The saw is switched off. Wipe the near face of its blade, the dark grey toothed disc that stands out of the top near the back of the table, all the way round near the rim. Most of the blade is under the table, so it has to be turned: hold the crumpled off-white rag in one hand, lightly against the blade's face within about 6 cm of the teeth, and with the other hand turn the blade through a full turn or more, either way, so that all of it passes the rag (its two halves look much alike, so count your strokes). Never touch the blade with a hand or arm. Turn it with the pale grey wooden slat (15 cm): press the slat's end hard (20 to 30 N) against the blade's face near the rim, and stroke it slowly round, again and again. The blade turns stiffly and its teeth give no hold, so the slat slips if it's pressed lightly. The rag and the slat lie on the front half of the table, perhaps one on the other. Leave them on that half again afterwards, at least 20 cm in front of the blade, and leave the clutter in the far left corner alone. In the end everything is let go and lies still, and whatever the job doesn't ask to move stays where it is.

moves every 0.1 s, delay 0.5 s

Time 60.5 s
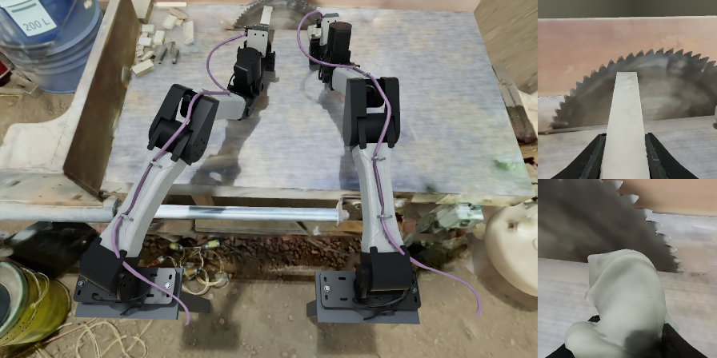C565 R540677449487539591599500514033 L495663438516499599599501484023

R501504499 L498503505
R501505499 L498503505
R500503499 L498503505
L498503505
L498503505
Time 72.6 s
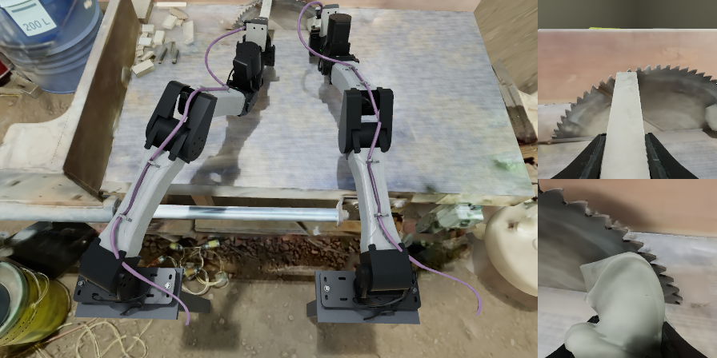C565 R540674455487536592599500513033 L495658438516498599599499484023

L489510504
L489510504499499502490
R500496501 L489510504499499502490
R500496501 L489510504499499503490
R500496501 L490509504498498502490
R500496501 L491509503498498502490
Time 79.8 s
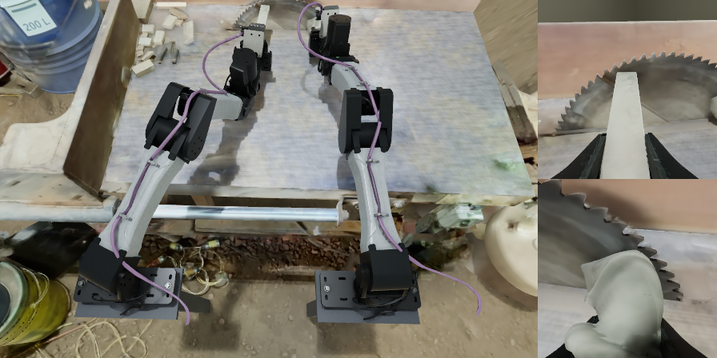C565 R540675455487537592599501513033 L493662437517498599599501483023

L500499503
L500499505
L500501504
L500504503
L499504503
L499503503
L498503503
L498503503
L498503503
L499503503
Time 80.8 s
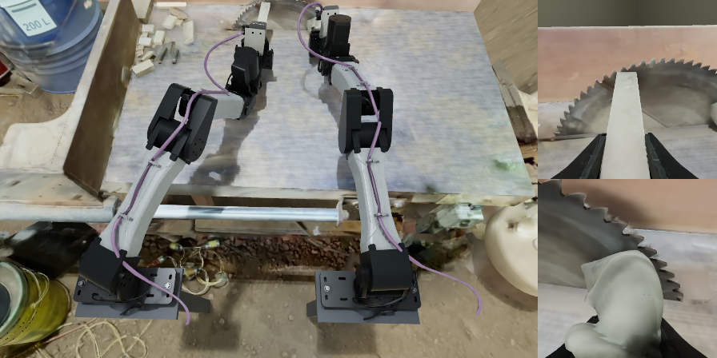C565 R540675455487537592599501513033 L494661438515496599599501485023

L499503502
L499503502
L498503503
L498503503
L498503502
L498503502
L493495506498500501490
L487487510
L480483513498498501490
L473479517499497500490
L466475520499496500490
L459471523499495500490
L470466521500498500490
L481461519501501500490
L490457517502504499490
L499454516502507499490
L501454516502506499490
L501455516501506500490
L501457517501506500490
L498459517500505500490
L496462517500504500490
L492465518500503500490
L489468518499502499490
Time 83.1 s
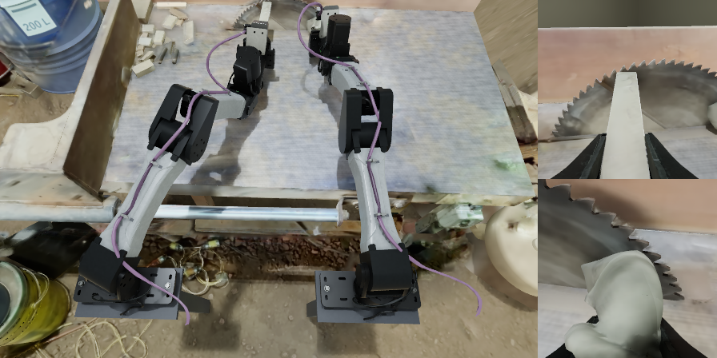C565 R540675455487537592599501513033 L495660438516496599599501484023

L486470518
L483473519
L481475519500499499490
L479477519
L476479520500497498490
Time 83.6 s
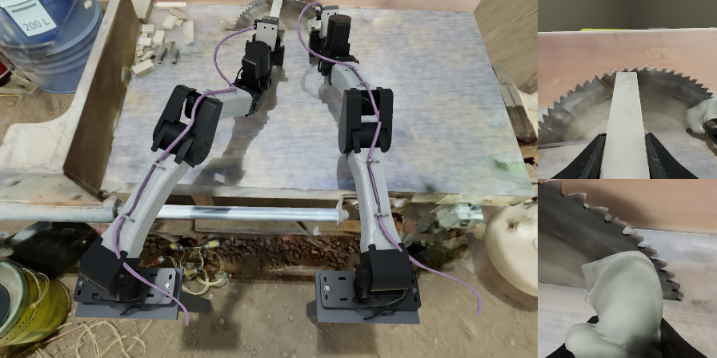C565 R540675455487537592599501513033 L503658438520499598598502480023

L474481520501496498490
L472483520501495498490
L470485521501494498490
L468486521501493498490
L467487521501493498490
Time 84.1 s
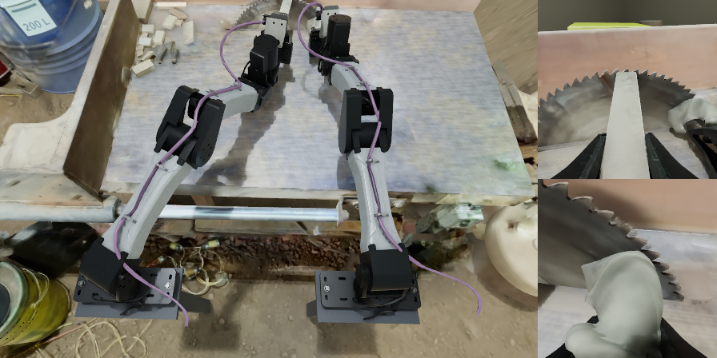C565 R540675455487537592599501513033 L508656438523503597597502477023

L466488522500492498490
L465490522500491498490
L463491523500491498490
L461493523500490498490
L459494524500489499490
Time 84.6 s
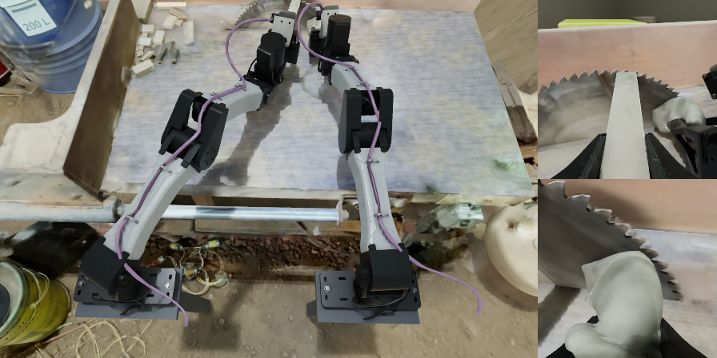C565 R540675455487537592599501513033 L513656438526505596597502474023

L458492520501486498490
L457490516501483498490
L466492510501484499490
L478495503501486499490
L477498497501487500490
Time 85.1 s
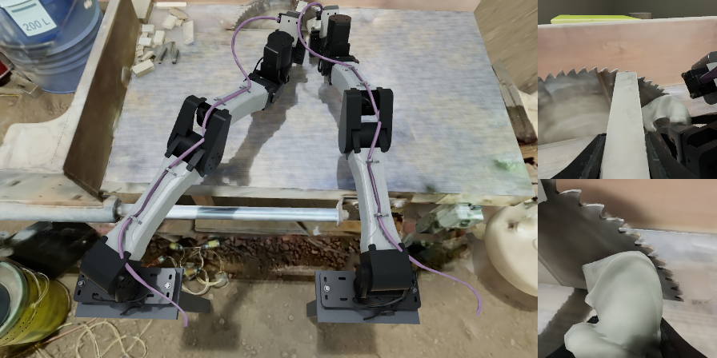C565 R540675455487537592599501513033 L518657438528507596596502472023

L476502490501490500490
L466496491503494499490
L460471495510497495490
L465446503515498492490
L466436510518498491490
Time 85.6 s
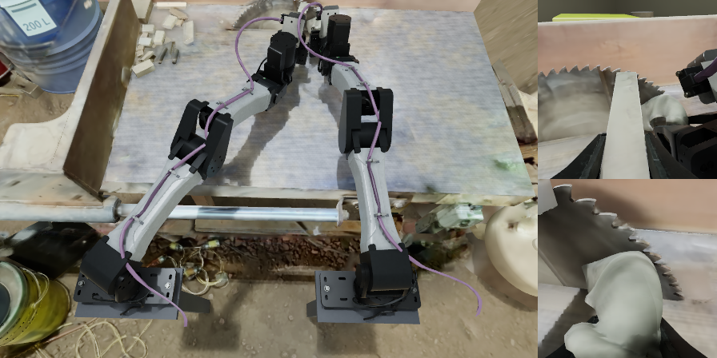C565 R540675455487537592599501513033 L519658438525508597597502475023

L473441511517500492490
L479454507515501494490
L485464503511502496490
L488469503510502498490
L491472503509502498490
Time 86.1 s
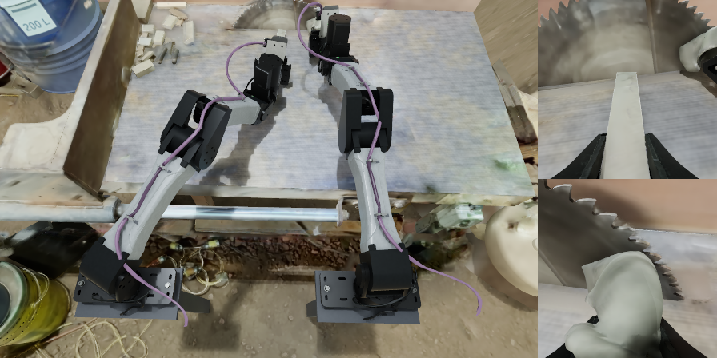C565 R540675455487537592599501513033 L504673434516516597598505483023

L492472503509502498490
L492476503508501499490
L493480502506501499490
L493484502505501499490
L493486502505501499490
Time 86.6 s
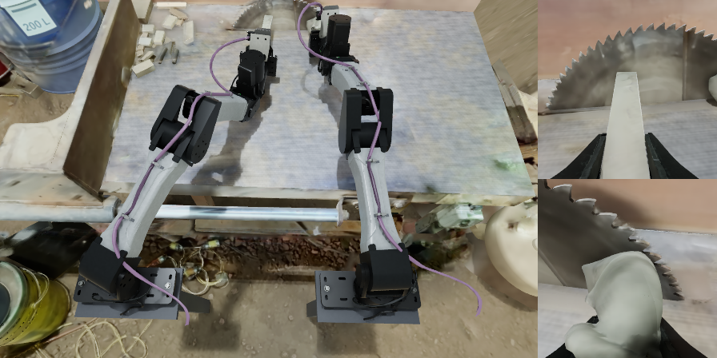C565 R540675455487537592599501513033 L495667437515505599599502485023

L492488503505501499490
L492488503505501499490
L493487503505501499490
L493487503505501499490
L493487503505501499490
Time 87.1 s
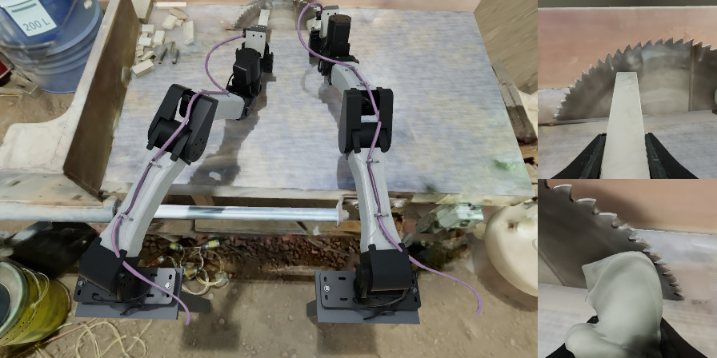C565 R540675455487537592599501513033 L493666438515502599599501485023

L493487503505501499490
L493487503505501499490
L493487503505501499490
L493487503505501500490
L493487503505501500490
L493487503505501500490
L493487503505501499490
L494487503505501499490
L494487503504501499490
L494487503504501499490
L494487503504500499490
L491489506505500499490
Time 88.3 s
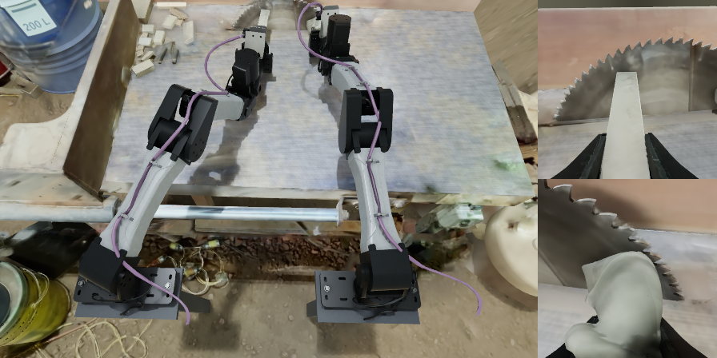C565 R540675455487537592599501513033 L493666438515502599599501485023

L488491510505499499490
L482485513505497499490
L475478517505496499490
L468472521503495499490
L462466524504494499490
L472460522505497499490
L481455520506500498490
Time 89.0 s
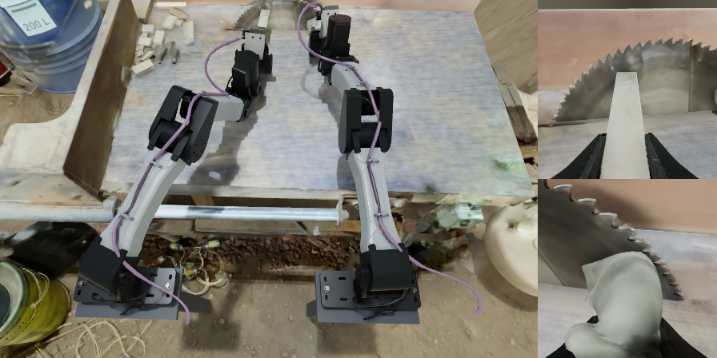C565 R540675455487537592599501513033 L493666438516499599599501484023

L490450518507503498490
L499445517508506498490
L500446517507506498490
L502446517507506498490
L503446517506505498490
L504447518505505498490
L505448518505505498490
L505449518504506498490
L505451518504506498490
L505452518503505498490
L503455519503505498490
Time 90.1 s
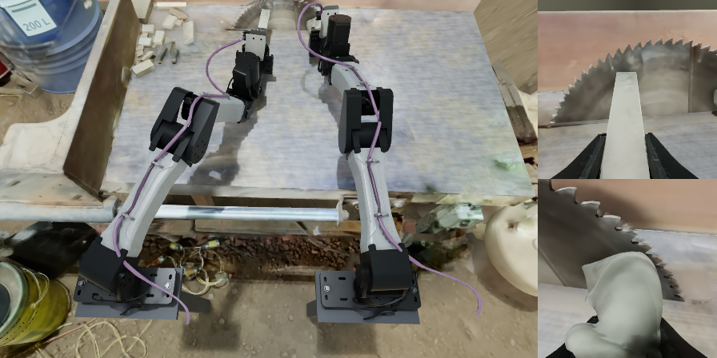C565 R540675455487537592599501513033 L494666438516499599599501484023

L502457519502504498490
L499460519502504498490
L495463519502503498490
L491465520502502498490
L487469520502501498490
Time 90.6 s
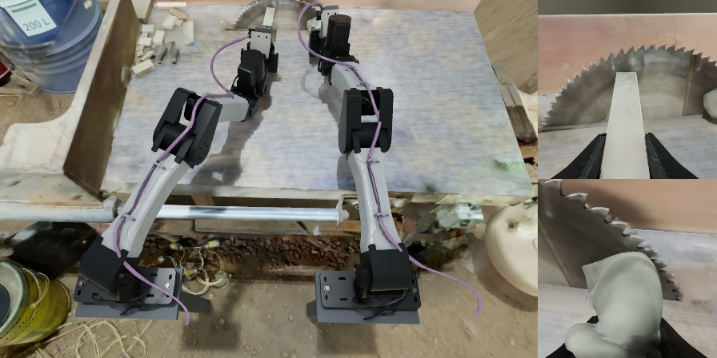C565 R540675455487537592599501513033 L498664438516499599599501484023

L484471520502500497490
L481473520502499497490
L478475521502498497490
L475476521501497497490
L473478521501496497490
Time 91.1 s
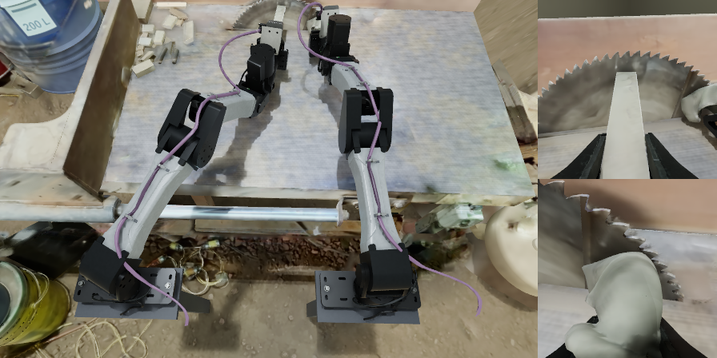C565 R540675455487537592599501513033 L505662438520502598598502480023

L471479522501495497490
L469481522501493498490
L467482522501492498490
L465483523500492498490
L463484523500491498490
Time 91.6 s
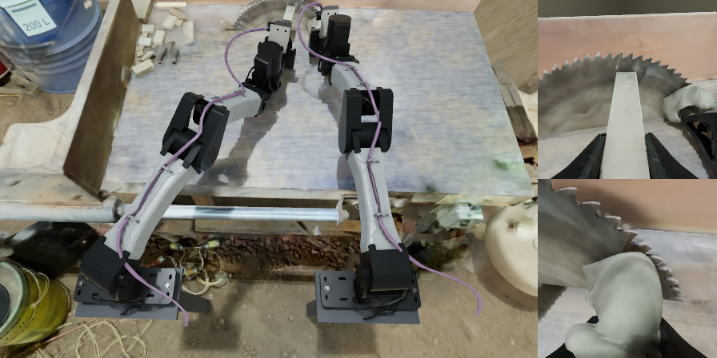C565 R540675455487537592599501513033 L511661438524504597597502475023

L463486519501488498490
L461487516502485497490
L470491510501486498490
L482495503501488499490
L482488496501488499490
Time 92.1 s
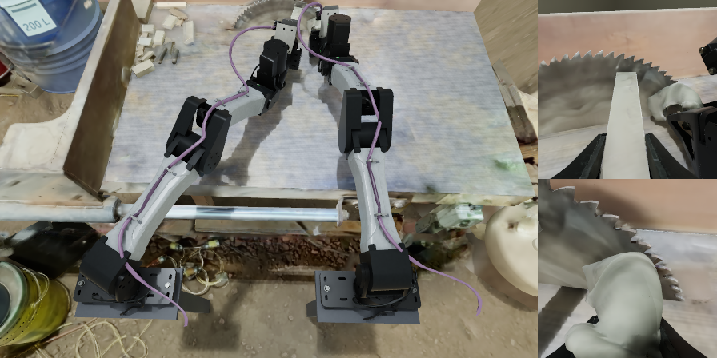C565 R540675455487537592599501513033 L515662438527506596596502473023

L483480490501490499490
L471476490502492499490
L464457494508496496490
L470442500512497493490
L468444507514497493490
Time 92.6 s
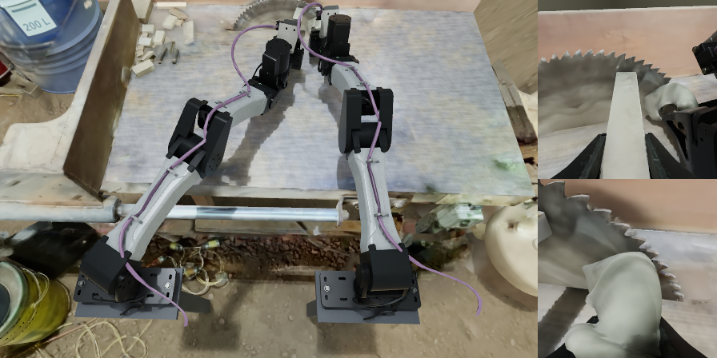C565 R540675455487537592599501513033 L516662438526507596597502474023

L474454507514499494490
L480468503511501496490
L488475501508501497490
L492477501507501498490
L495479501507501498490
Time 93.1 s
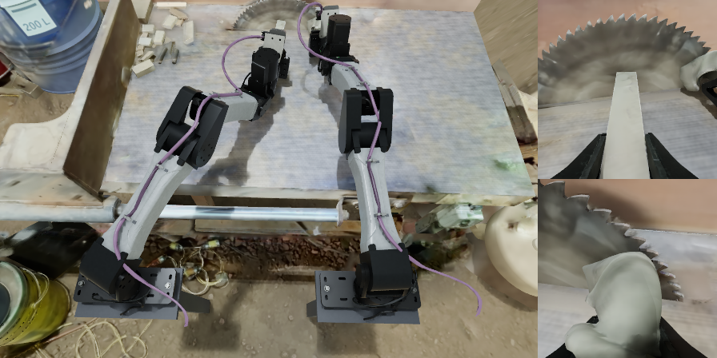C565 R540675455487537592599501513033 L503667435517512598598504482023

L496484500506502499490
L495489501505501499490
L495493500503501500490
L494495501503501500490
L493497502503501500490
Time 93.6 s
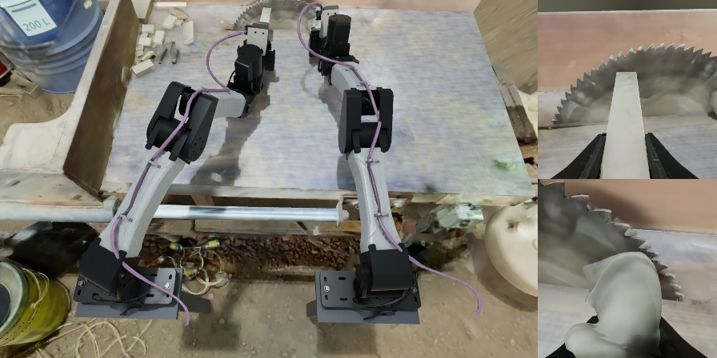C565 R540675455487537592599501513033 L495663438515503599599501485023

L491499503503500500490
L490500503503500500490
L491499503
L491498503
L492498503
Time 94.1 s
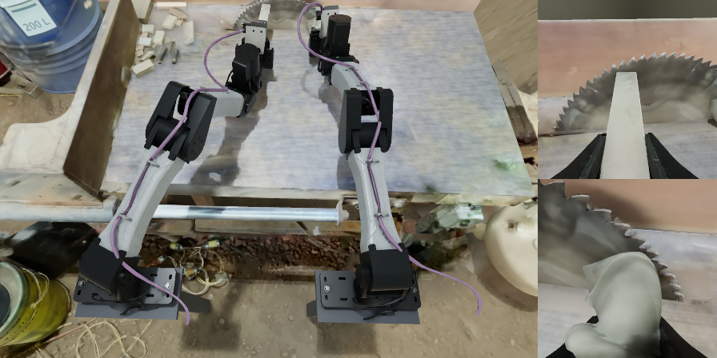C565 R540675455487537592599501513033 L494661438516501599599501484023

L492498503
L492498503
L492497503
L492497503
L492498503
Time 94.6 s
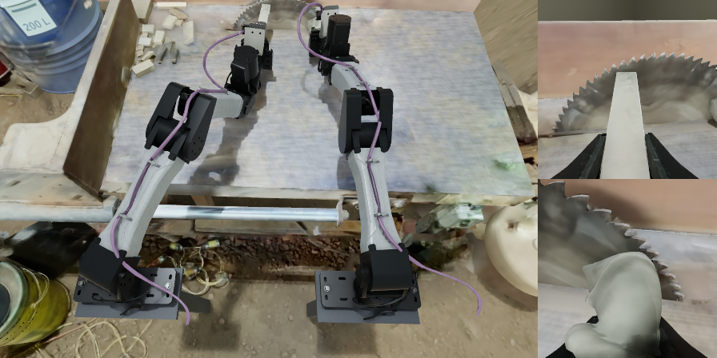C565 R540675455487537592599501513033 L494662438517499599599501483023

L492498503
L492497503
L492497503
L492497503
L492497503
L491493506
L489489510501498500490
L482485513502496500490
L474480517502495500490
L468476520502494500490
L461471523502493500490
L471466521503496499490
L482461519504499499490
L491457517505502499490
L501454515505505499490
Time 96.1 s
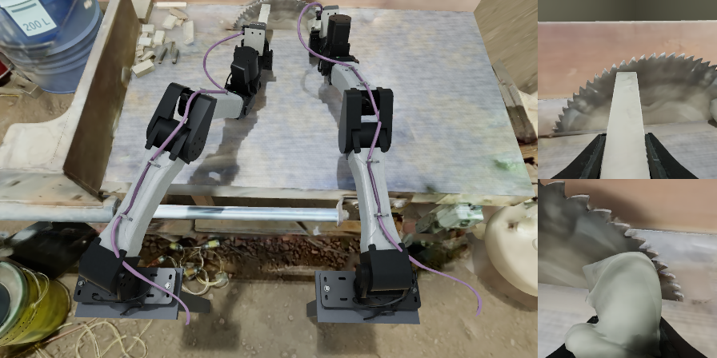C565 R540675455487537592599501513033 L494662438517498599599501483023

L502454516505505498490
L503455516504505498490
L503457516503504498490
L501459517503504498490
L498462517502503498490
L495464517502502498490
L491467517
L487470518502499498490
L484473518502497498490
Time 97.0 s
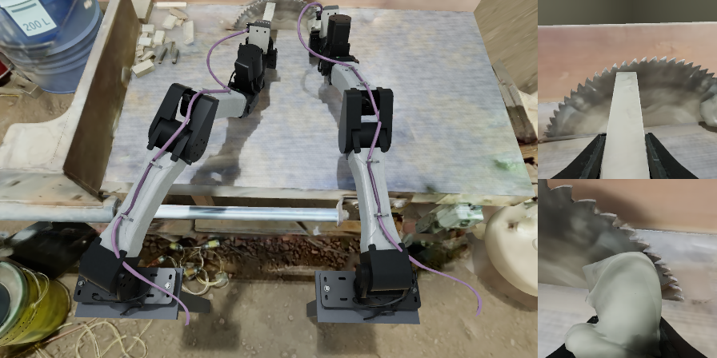C565 R540675455487537592599501513033 L498660438519499598598502481023

L481475518502495497490
L478476518501494497490
L475478518501493497490
L473480519501492497490
L473481519501491497490
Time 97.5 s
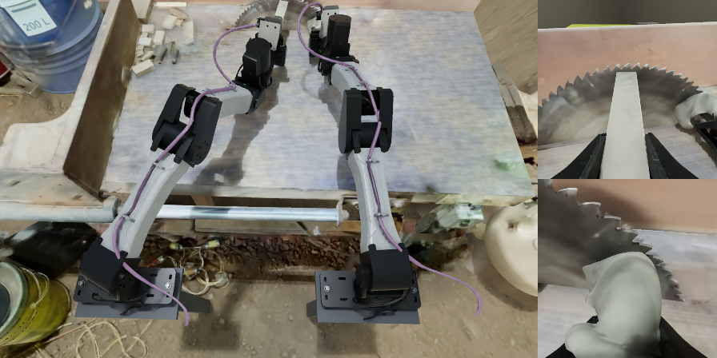C565 R540675455487537592599501513033 L505658438525501597597502475023

L472482519501490497490
L470483520500489497490
L468484520500488498490
L467485520500488498490
L464487521500487498490
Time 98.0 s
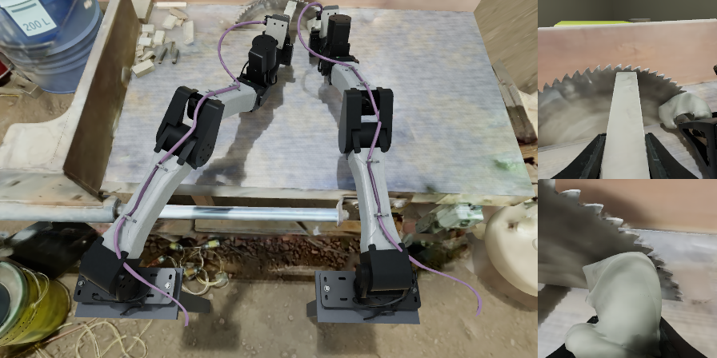C565 R540675455487537592599501513033 L510658438529504596596502471023

L463488521500486498490
L462489522500485498490
L460491522500485498490
L458489519500482497490
L456487515501478497490
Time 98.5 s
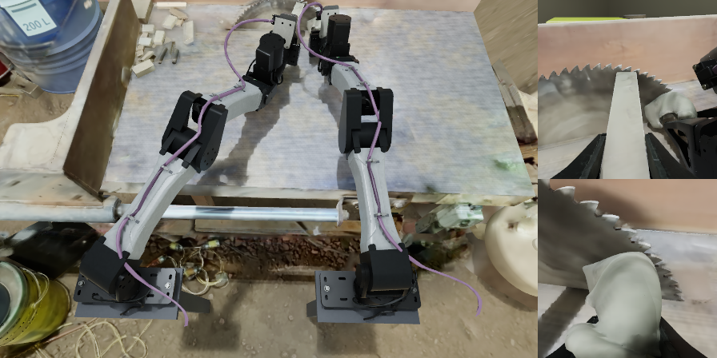C565 R540675455487537592599501513033 L515658438531506595595503468023

L466490509501480498490
L478493503501482499490
L477493496501484499490
L477493490501487499490
L466489490503490498490
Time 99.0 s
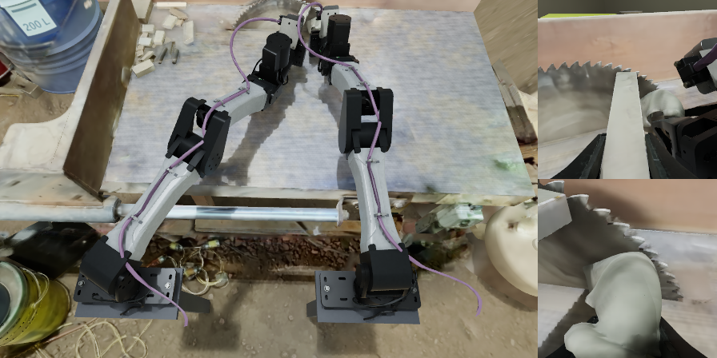C565 R540675455487537592599501513033 L519659438533508594594502467023

L462466493508495496490
L470446499512497494490
L471441505515498493490
L477446506515499493490
L483462502512501495490
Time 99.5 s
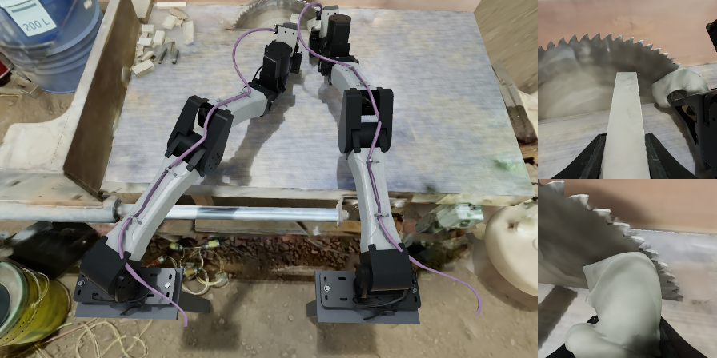C565 R540675455487537592599501513033 L512670435521515597597505478023

L491473499509502497490
L494477500507502498490
L497479500507502498490
L498483500506502499490
L498488499505502499490
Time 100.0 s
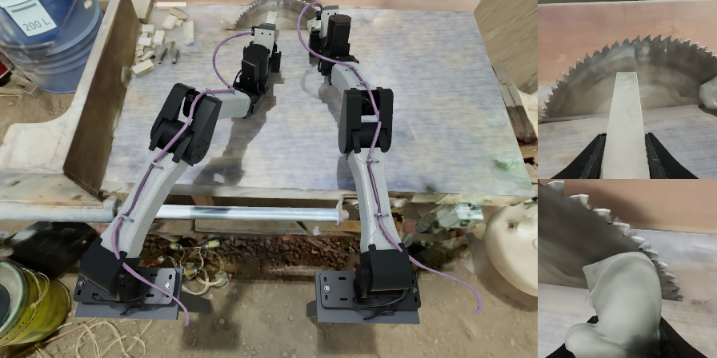C565 R540675455487537592599501513033 L498665437515507599599502484023

L497488500505501499490
L496490501505501499490
L494492502505501499490
L492494503505500499490
L492494503504500499490
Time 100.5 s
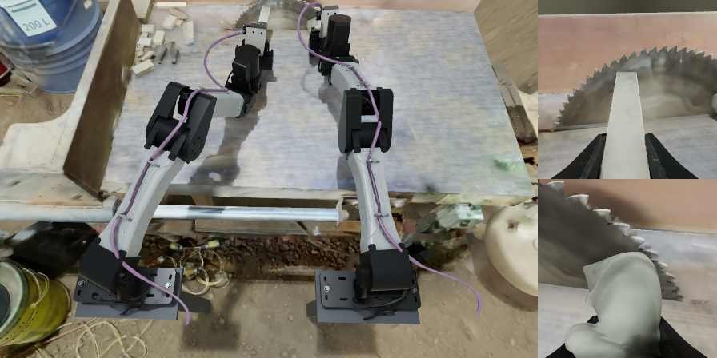C565 R540675455487537592599501513033 L494663438516502599599502484023

L493493503504500499490
L493492503503499499490
L493492503
L493492503
L493492503
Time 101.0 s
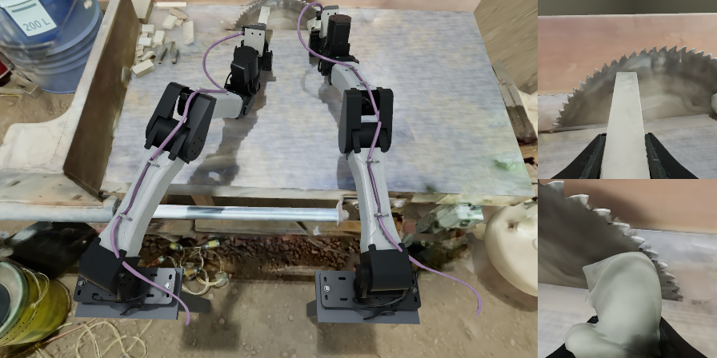C565 R540675455487537592599501513033 L493664438517500598598501483023

L494492503
L494492503
L494492503
L494492503
L494492503
L494492503
L494492503
L494492503
L492491506502498499490
L490490510503497499490
L483485513503496499490
L476479517503494499490
L468473520502494499490
L462468523502493499490
L472463522503496499490
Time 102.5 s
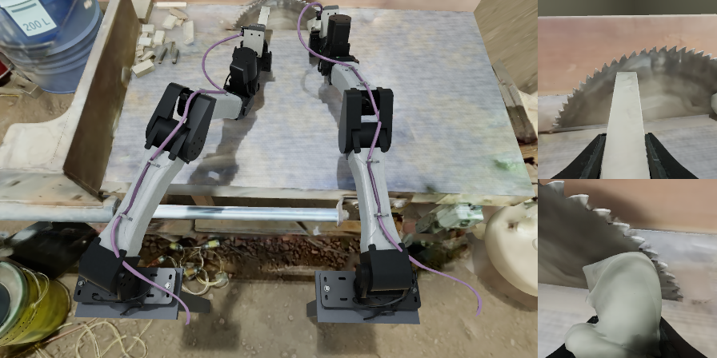C565 R540675455487537592599501513033 L493664438518499598598501482023

L482458520504499498490
L492453518505502498490
L501449516506505498490
L502449516505505498490
L503450516505504498490
L504451517504504498490
L505452517503504498490
L505453517503503498490
L503455517502503498490
L500458518501502498490
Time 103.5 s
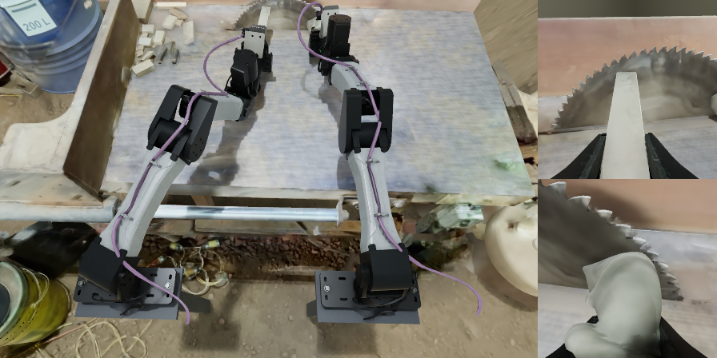C565 R540675455487537592599501513033 L494664438517498598598501483023

L497461518
L493464518
L489467518501499498490
L485470519501498498490
L481472519501496497490
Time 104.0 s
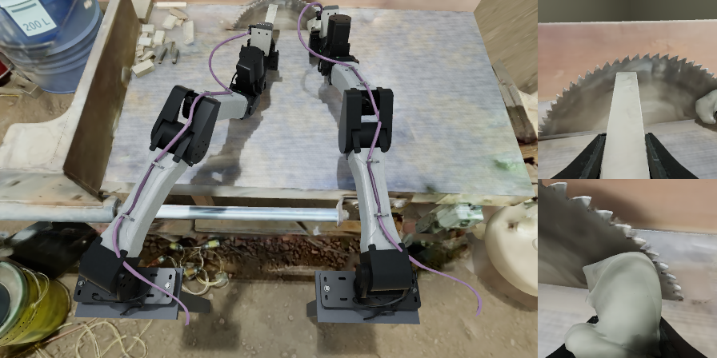C565 R540675455487537592599501513033 L499662438520499598598502480023

L478474519502495497490
L476476519502494497490
L474477519502492497490
L472478520501491497490
L471479520501490497490
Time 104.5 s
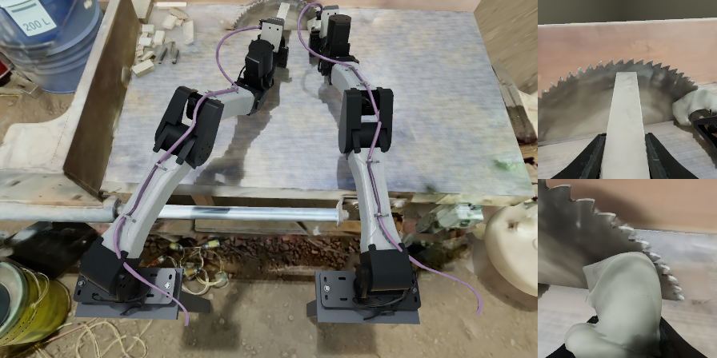C565 R540675455487537592599501513033 L506660438525502597597503475023

L469480520501489497490
L467482520500489497490
L465483521500488497490
L464484521500487497490
L463485522500487497490
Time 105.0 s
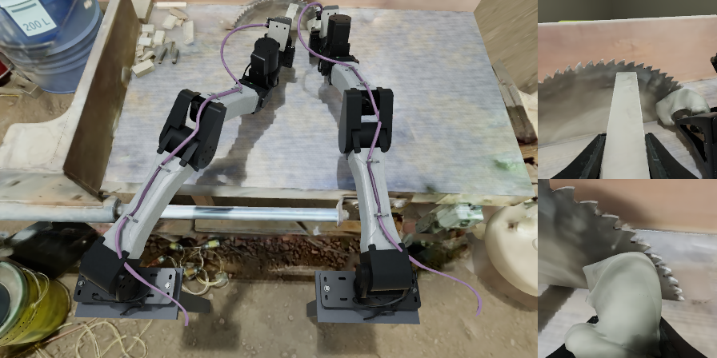C565 R540675455487537592599501513033 L512660438529504596596503471023

L461487522500486497490
L460488522500485497490
L458487519501482497490
L457487516502479497490
L467490509501481498490
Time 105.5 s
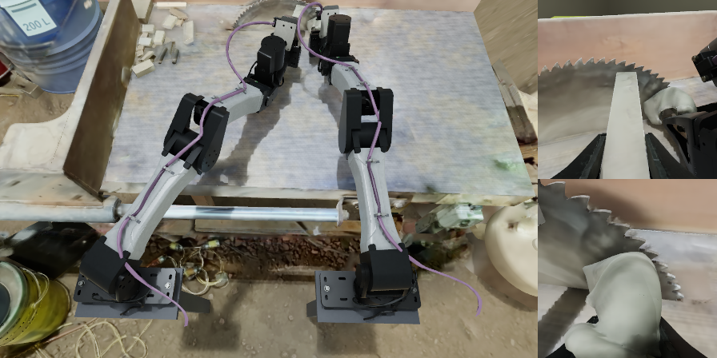C565 R540675455487537592599501513033 L516660438531506595595503469023

L479493503501483499490
L478490496501484499490
L478486489501486499490
L467481490502490498490
L463461493508494496490
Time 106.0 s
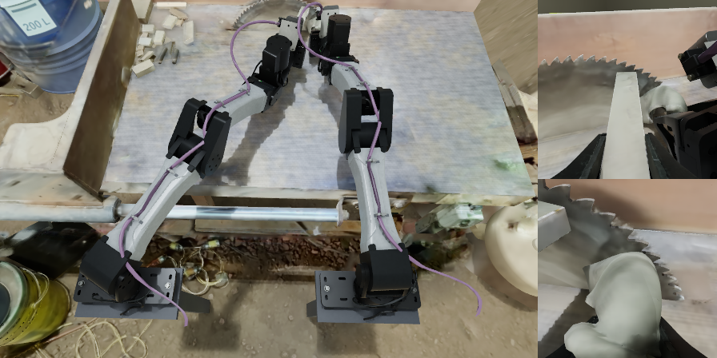C565 R540675455487536592599501513033 L519660438531508595595502468023

L472445498512497494490
L473445503514498493490
L478455503513500494490
L483469500510501496490
L492477498507502498490
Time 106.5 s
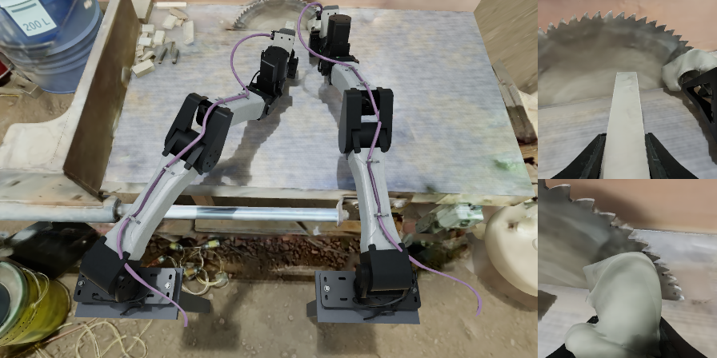C565 R540675455487536592599501513033 L508670435519515597598505480023

L497479498506502498490
L501480498506503498490
L501483499506502498490
L498487499505502499490
L498487500505501499490
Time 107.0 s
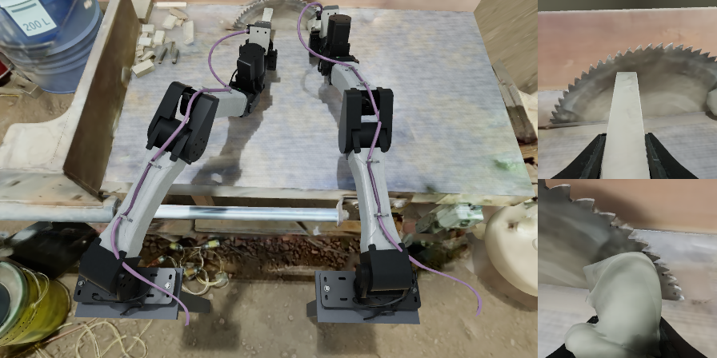C565 R540675455487536592599501513033 L494663438514505599599502486023

L496489501505501499490
L495491502505501499490
L494493503505501499490
L493494503505500499490
L493493503504500499490
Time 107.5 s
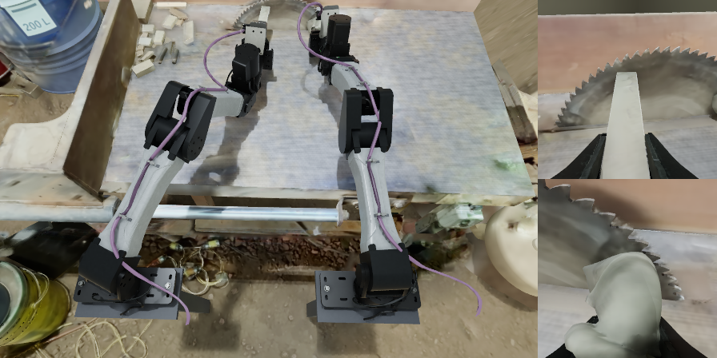C565 R540675455487536592599501513033 L493663438516503599599502484023

L494492503503499499490
L494492503503499499490
L494492503503499499490
L494491503503499499490
L495491503
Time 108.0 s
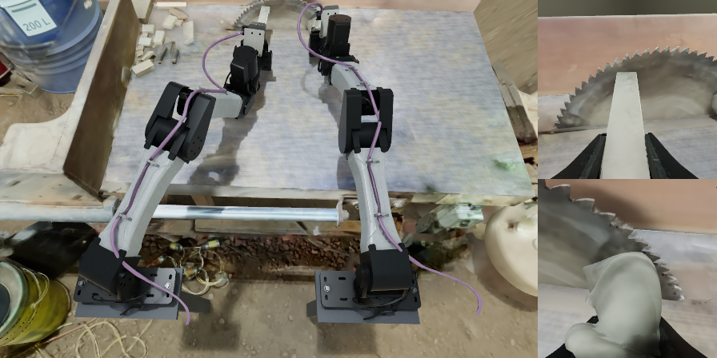C565 R540675455487536592599501513033 L493663438517501599598502483023

L495491503
L495491503
L495491503
L495491503
L495491503
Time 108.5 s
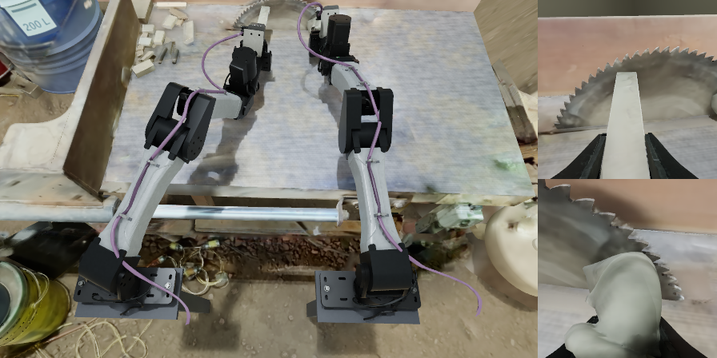C565 R540675455487536592599501513033 L493663438518500598598501482023

L495491503
L495491503
L492490507502498499490
L490490510502497499490
L483484513503495499490
L476479517503494499490
L469473520502494499490
L462469523503493499490
L472463521504496498490
L483458519505499498490
L492454518505502498490
L501450516506505498490
L502450516506505498490
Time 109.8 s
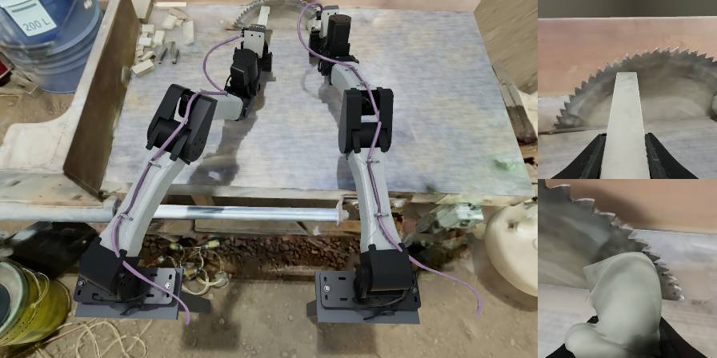C565 R540675455487536592599501513033 L493664438517498599599501483023

L503450517505504498490
L505451517504504498490
L505452517504504498490
L504454517503504498490
L503456518502503498490
L500459518502502498490
L497462518502501498490
L493465518501500498490
L489468519502499497490
